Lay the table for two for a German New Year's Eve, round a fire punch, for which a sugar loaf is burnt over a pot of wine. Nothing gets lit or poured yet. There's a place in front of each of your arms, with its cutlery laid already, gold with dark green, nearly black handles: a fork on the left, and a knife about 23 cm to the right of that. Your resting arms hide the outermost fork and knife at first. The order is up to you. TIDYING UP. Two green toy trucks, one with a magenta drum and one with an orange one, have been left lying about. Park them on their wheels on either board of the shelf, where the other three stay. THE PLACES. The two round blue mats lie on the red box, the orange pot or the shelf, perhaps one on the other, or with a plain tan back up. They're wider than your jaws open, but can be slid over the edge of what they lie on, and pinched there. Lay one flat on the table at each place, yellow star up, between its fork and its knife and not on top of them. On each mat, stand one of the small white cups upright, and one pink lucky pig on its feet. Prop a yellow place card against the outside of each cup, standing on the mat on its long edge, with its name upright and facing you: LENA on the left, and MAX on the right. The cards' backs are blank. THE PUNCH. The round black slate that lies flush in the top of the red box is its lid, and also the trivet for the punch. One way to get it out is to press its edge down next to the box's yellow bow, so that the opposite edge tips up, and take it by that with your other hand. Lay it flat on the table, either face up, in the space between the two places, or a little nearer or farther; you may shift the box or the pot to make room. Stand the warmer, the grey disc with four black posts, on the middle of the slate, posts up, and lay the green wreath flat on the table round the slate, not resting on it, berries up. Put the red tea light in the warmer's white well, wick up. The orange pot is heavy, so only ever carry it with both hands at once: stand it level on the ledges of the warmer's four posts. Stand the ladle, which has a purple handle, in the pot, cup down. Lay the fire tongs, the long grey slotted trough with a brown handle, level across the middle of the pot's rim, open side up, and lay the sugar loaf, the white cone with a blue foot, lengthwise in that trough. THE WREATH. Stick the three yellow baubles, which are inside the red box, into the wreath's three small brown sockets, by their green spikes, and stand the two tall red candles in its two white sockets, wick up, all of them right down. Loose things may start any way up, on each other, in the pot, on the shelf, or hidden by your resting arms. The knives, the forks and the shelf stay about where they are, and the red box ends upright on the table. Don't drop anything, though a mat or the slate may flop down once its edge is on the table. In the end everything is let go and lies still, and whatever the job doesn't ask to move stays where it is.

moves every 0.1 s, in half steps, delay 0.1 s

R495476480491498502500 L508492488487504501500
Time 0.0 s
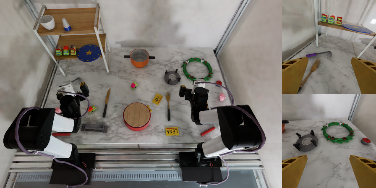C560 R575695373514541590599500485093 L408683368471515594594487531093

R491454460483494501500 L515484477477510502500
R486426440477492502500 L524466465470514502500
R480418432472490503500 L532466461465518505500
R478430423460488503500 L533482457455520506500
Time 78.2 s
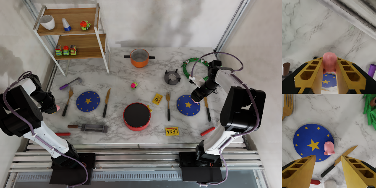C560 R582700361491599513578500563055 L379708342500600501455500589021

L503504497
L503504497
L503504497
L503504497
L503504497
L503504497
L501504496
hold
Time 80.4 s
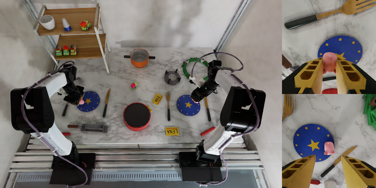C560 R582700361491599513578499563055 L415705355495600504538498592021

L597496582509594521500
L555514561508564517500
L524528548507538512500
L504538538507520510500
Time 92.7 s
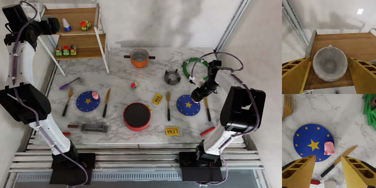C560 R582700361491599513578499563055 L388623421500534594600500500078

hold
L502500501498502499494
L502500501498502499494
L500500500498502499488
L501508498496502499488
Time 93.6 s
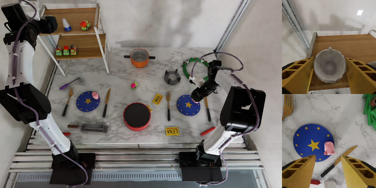C560 R582700361491599513578499563055 L387622421500532595600500500061

L501510498496500499494
L501512496496500499494
L501512496494500498504
L501500496
L501486498496500499500
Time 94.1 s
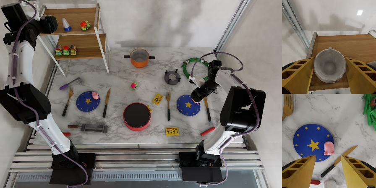C560 R582700361491599513578499563055 L387622421500533595600500500061

L501486498
L501488498
L501488496
L501486496
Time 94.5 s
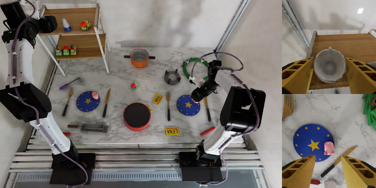C560 R582700361491599513578499563055 L387622421500535594600499500061

L501488498
L501488498
L501488498
L501488498
L501488498
L501488498
L501488498
L501488498
L501488498
L501488498
L501490498
L501492498
L501492498
L501492498
L501492498
L501492498
L501492498
L501492498
L501492498
L501494498
L501492498
L503468482504500501500
L507442467506500502500
L507446460506500502500
L506456456
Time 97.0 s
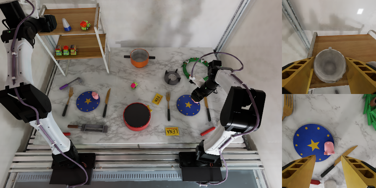C560 R582700361491599513578499563055 L388619420500534594600500500061

L498482456
L491514460494502498500
L492538469490502497500
L491544474490502497500
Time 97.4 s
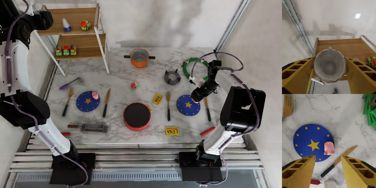C560 R582700361491599513578499563055 L389611414500530595600501500061

L497538472492504498500
L501522469496504501500
L503508461
L504502457
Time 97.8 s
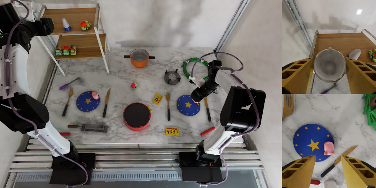C560 R582700361491599513578499563055 L389616409500535594600499500061

L504502455
L502504455
L501506452
L500510448
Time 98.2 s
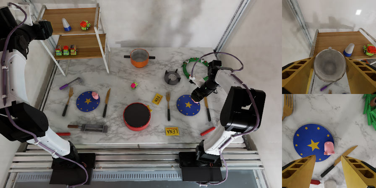C560 R582700361491599513578499563055 L391614402500534594600500500061

L513514441500508500500
L527518435500510500500
L572538446499522502500
L608552458501532502500
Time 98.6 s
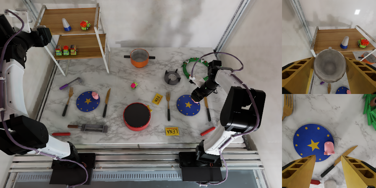C560 R582700361491599513578499563055 L393615391501534594600500499061

L641572473501540502500
L663580482501548502500
L665580484502548501500
L661574483504546501500
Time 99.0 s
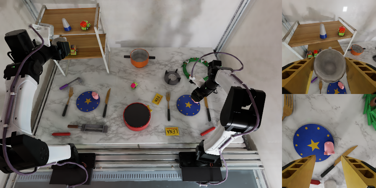C560 R582700361491599513578499563055 L419627384521535591597500477061

L659570481506544502500
L660568479506544502500
L655568480508542502500
L651570481508538500500
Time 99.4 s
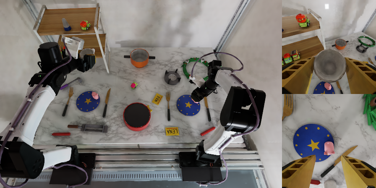C560 R582700361491599513578499563055 L447638380544535583588500453061

L651572481506538500500
L650574484506536502500
L651584489504536501500
L652598491499536502500
